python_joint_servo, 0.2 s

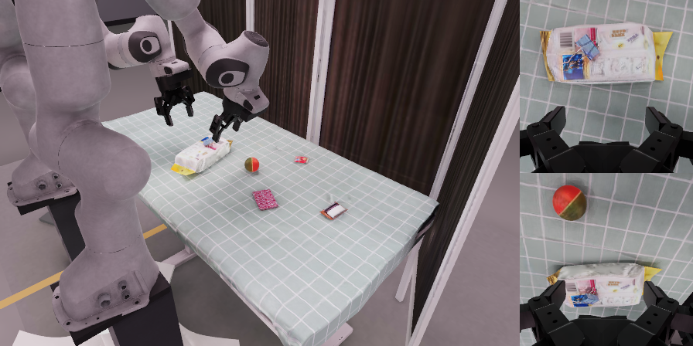R joints 17 5 4 -139 35 141 25, 437 -23 139, -9 36 -93, -97 -23 1, 85. L joints -11 -9 4 -159 -32 153 52, 391 180 126, 6 -26 -96, -97 -24 0, 85. Camera -114 -869 679, 52 64 -56, 78 -63 0
right.servo_j([0.294, 0.087, 0.077, -2.431, 0.614, 2.468, 0.433])
right.gripper.move(0.085)
left.servo_j([-0.198, -0.150, 0.073, -2.778, -0.557, 2.664, 0.914])
left.gripper.move(0.085)

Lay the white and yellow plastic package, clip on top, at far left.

right.servo_j([0.297, 0.150, 0.093, -2.398, 0.672, 2.489, 0.377])
left.servo_j([-0.227, -0.097, 0.077, -2.763, -0.632, 2.700, 0.959])
